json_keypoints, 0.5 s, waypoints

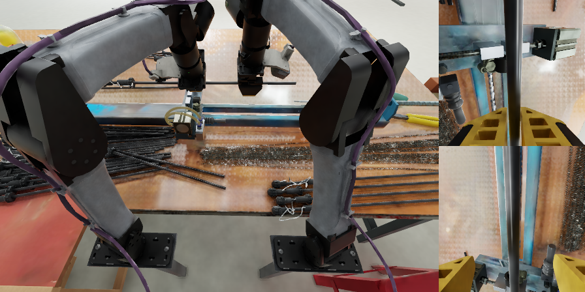R 399 -65 223, 28 -1 -96, -96 0 -28, 63. L 402 85 215, 51 0 -86, 86 0 51, 7. Camera -82 1 551, 60 2 -80, 2 -100 -1
{"right": {"points": [365.7, -63.9, 338.6, 439.2, -65.3, 235.0, 359.1, -65.6, 211.7]}, "left": {"points": [341.4, 85.1, 318.0, 414.0, 84.7, 221.5, 390.5, 84.6, 207.6]}}

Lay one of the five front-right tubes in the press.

{"right": {"points": [371.4, -189.4, 348.4, 446.6, -180.7, 246.2, 366.3, -182.2, 221.5]}, "left": {"points": [356.0, 215.1, 319.6, 423.7, 215.1, 220.0, 406.3, 215.2, 210.2]}}
